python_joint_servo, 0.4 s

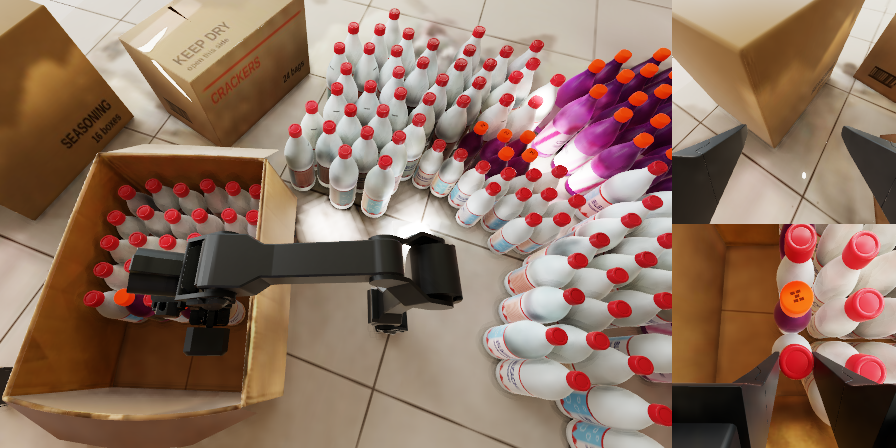R joints 78 86 76 -58 -1 -1, 65 -63 176, 6 38 -92, 99 -17 -1, 24. L joints -1 69 74 -45 -1 0, 348 397 287, 76 0 -64, 0 -100 -1, 86. Camera -72 -260 757, 39 -8 -92, -18 -98 1
right.servo_j([1.370, 1.492, 1.326, -1.006, -0.014, -0.022])
right.gripper.move(0.024)
left.servo_j([-0.018, 1.208, 1.294, -0.787, -0.016, -0.005])
left.gripper.move(0.086)

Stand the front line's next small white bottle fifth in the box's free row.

right.servo_j([1.364, 1.495, 1.313, -0.989, -0.017, -0.027])
right.gripper.move(0.012)
